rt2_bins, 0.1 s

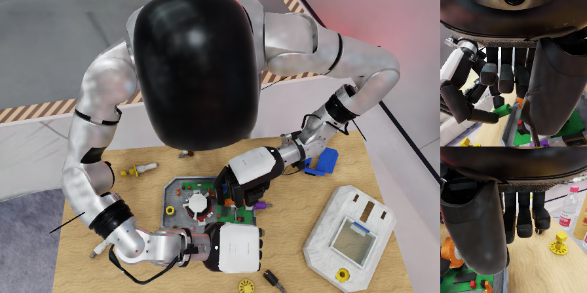R 240 42 235, -25 2 -97, 12 99 -1, 13, tips 4 96 210, -9 156 198, -14 78 131, -32 80 122, -51 87 115. L 167 50 237, 24 -22 -94, 11 97 -20, 50, tips -54 -80 191, -71 -184 184, -50 -79 119, -66 -79 108, -83 -84 96. Camera 295 -6 895, -39 5 -92, 13 99 0

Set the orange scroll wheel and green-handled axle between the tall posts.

0 128 128 128 128 129 130 255 128 128 128 128 128 128 128 128 128 128 128 128 128 128 128 128 128 128 128 128 128 189 128 128 128 128 128 128 128 128 128 128 128 128 128 128 128
